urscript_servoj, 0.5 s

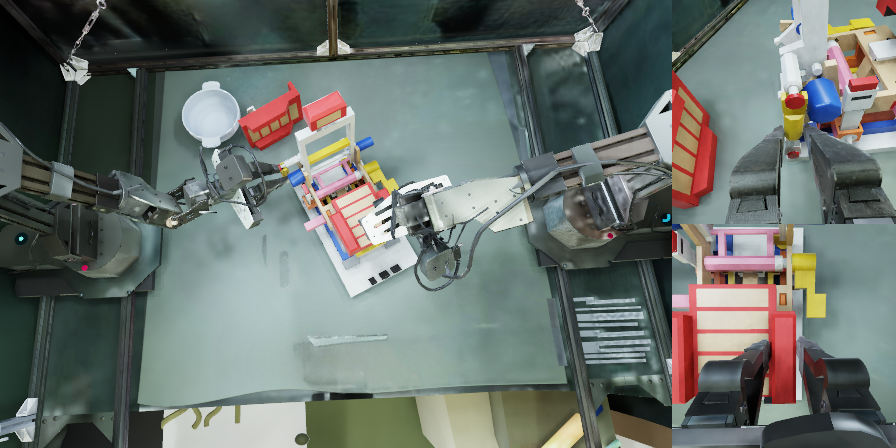R joints 8 4 14 -21 69 -98, 14 -80 152, 30 13 -94, 41 -91 1, 20. L joints 4 -1 66 -30 -45 20, 106 113 90, 41 -83 -39, -91 -40 -10, 14. Camera -204 20 861, 26 -1 -97, -6 -100 -1
servoj([0.1477, 0.0616, 0.2363, -0.3602, 1.2038, -1.7052]) # right
rq_move(174) # right
servoj([0.0765, -0.0221, 1.1575, -0.5257, -0.7871, 0.3535]) # left
rq_move(197) # left

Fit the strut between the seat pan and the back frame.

rq_move(255) # right
servoj([0.0673, -0.0518, 1.1557, -0.5550, -0.7557, 0.3780]) # left
rq_move(255) # left
